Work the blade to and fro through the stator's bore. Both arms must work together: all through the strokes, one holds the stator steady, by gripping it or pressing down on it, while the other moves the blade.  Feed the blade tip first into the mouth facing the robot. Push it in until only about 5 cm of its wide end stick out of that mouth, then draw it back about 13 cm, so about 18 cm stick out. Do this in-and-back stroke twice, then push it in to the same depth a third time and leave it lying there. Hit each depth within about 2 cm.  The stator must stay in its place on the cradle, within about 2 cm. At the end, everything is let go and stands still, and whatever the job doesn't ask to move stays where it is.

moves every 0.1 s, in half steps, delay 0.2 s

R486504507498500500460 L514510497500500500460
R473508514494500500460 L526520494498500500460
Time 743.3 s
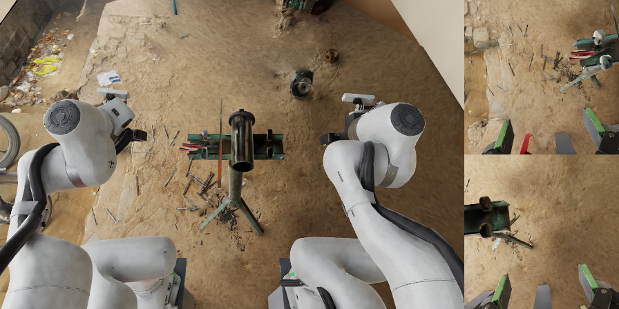C557 R585677381500588547600499502087e572629232 L418673380498587549600502499088e435632229

R452512525490500499460 L547534489498500500461
R444512533490500501467 L555538489498500500471
R446510529490500501477 L553536489498500500481
R446512527490500499487 L551536489498498498491
R444512529490502499500 L555538489498498498500
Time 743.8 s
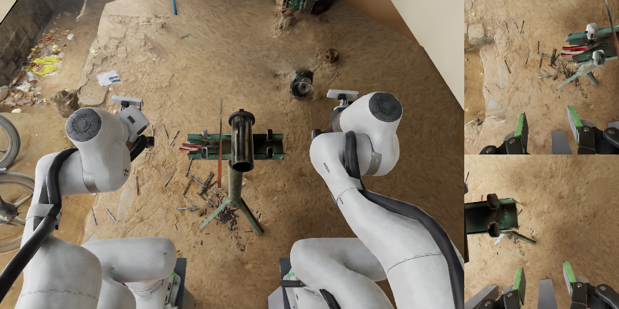C557 R574681386499591541600500502042e573623240 L429681377498588547600502499045e435635227

R436516532488502501500 L561544488498500500500
R460510524492500501500 L541528493
R460508524492500499500 L539526492498500500500
R450510523492500499500 L547534489496500498500
R432516530488500499500 L563546486
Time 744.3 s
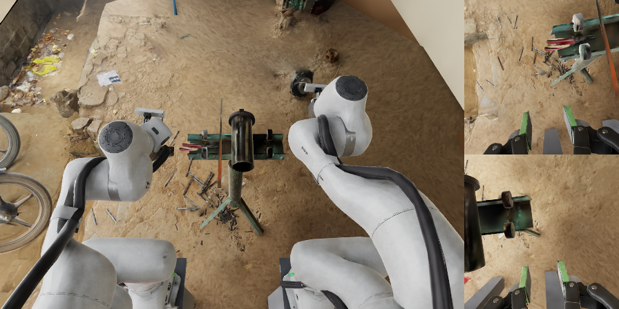C557 R562683392500594533600500502039e572614253 L440689375499589545600502499045e432636226

R458510525490500501500 L541530493
R461508522492500501500 L539528492498498500500
R451510521490500501500 L547534491
R432516530488500499500 L563544488496500500500
R456510527490502499500 L543530493
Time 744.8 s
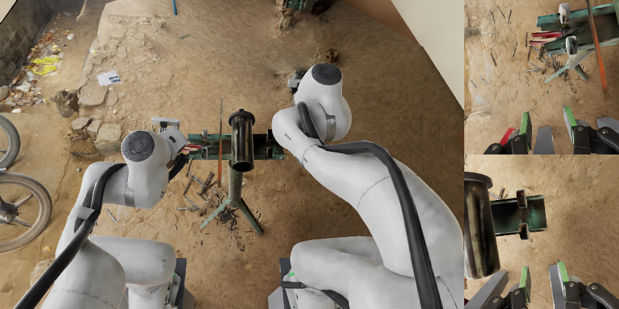C557 R547688399500597524600500502039e571608266 L455699372499591543600501499045e429635227

R460508524492502499500 L539528492498500500500
R453510521490500499500 L547534491496500500500
R434516530488500499500 L563546488
R456512525492500501500 L542530495e509478519
R463508522492500501500 L539528492498498500500e515482517
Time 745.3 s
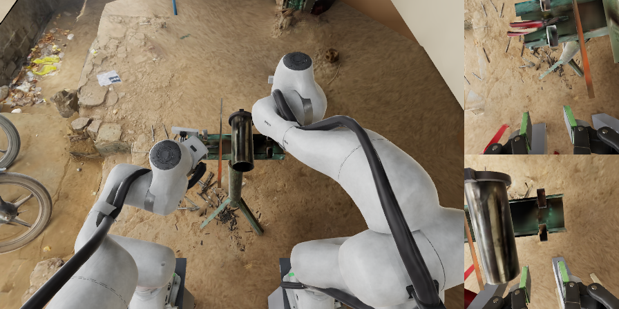C557 R534691405500599516600499502039e568605280 L466708369500592540600501499045e428630231

R453508519490500499500 L545534489
R434514532488500499500 L561544488496500500500
R456512529492502499500 L544530495
R471506520492502499500 L532524496
R469504512492500499500 L530522494498498500500
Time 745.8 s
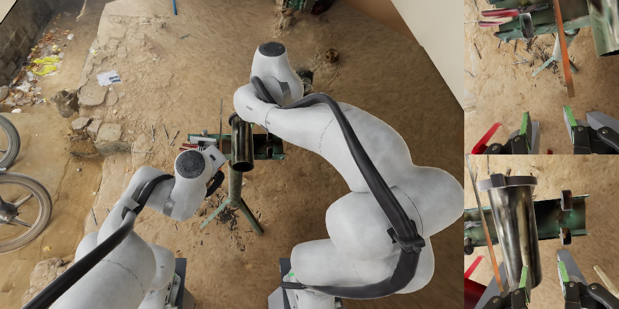C557 R522694412500600508600500501039e565604295 L477716367500593538600500499045e430623238

R461508518492500499500 L537528490
R471510518 L530520496
R481504511496500500500 L522514497
R486500505 L514510497
R488502507 L512510499
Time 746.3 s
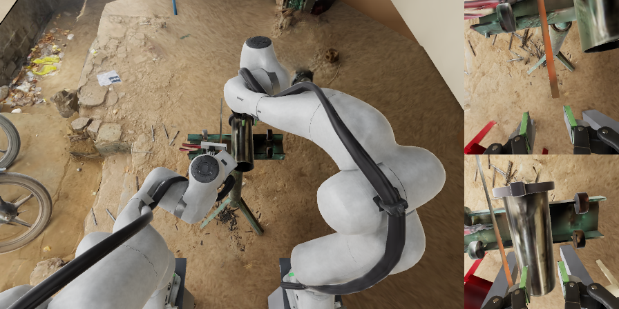C557 R515696415500600503600500501039e564605305 L484721365500593537600500500045e433619244

R488504507498500500500 L512510499498500498500
R488504505 L512510499
R488502507496500498500 L514508499e518498503
R488502507 L512508499e520502501
R488502505 L508508501
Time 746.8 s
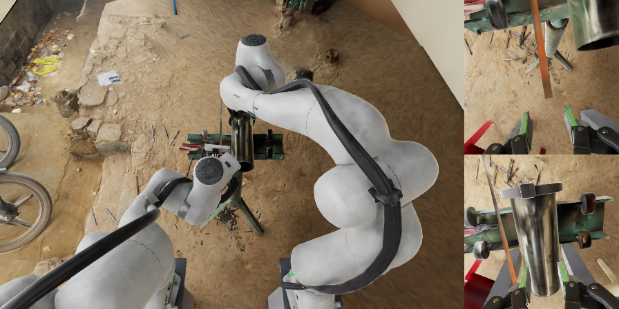C557 R512696416500600502600500502039e563606308 L488723364501593536600499500045e435617246

R496502502 L504504500
hold
hold
hold
hold
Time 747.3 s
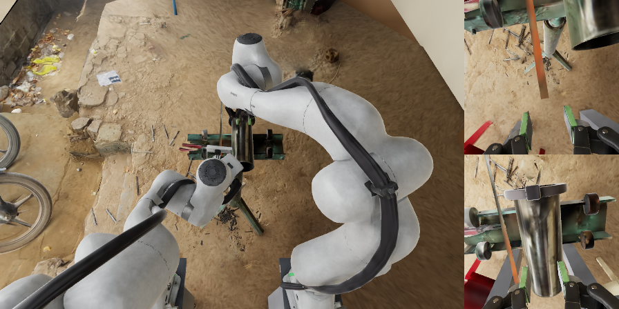C557 R511697417500600501600500502039e562606311 L489724364501593536600500500045e438616248

R500514502 L501514508
R500530502 L501526514
R500554504 L500546526
R500560504 L502550530
R500548504498500500500 L502542526
R498534504 L503532522500500502500
R498526504 L501524516
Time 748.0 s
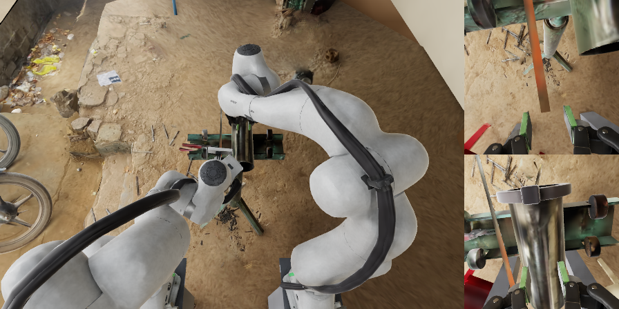C557 R511708417500600500600500502039e562607314 L489734369501593536600499500045e444611259

R500526502 L501524514
R500516500 L501514510
R498510500 L499510508
R498508502 L501508508
R498512502 L499514508
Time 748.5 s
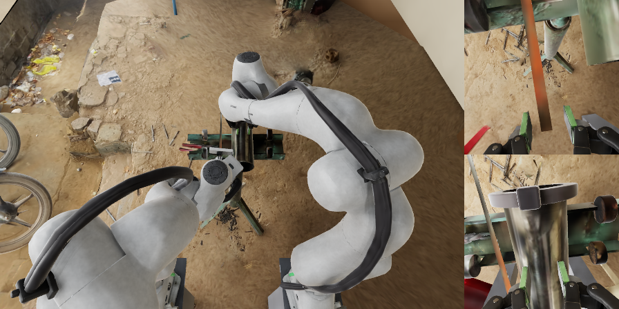C557 R511713417500600499600500502039e562608316 L489739372500593536600500500045e449609269

R500510502 L501512508
R500510500 L500506504
R500512500
R500516500
R500516500 L498500500500500500460
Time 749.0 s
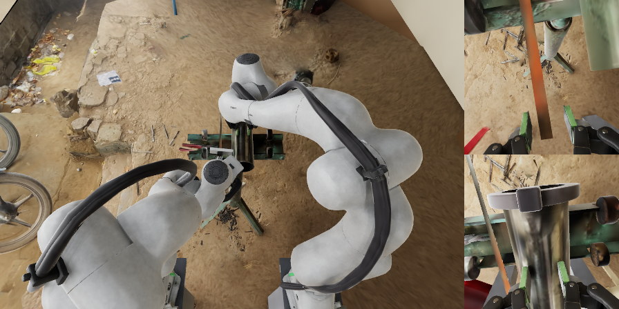C557 R511714418500600499600500502039e561608317 L489741373500593536600500500045e451608272

R500516500 L498500500500500500460
R500516500 L498500500500500500460e506504494
R500516500 L500500500500500500469e506504494
R500516500 L500498502500500500479
R500514500 L500500502498500500486
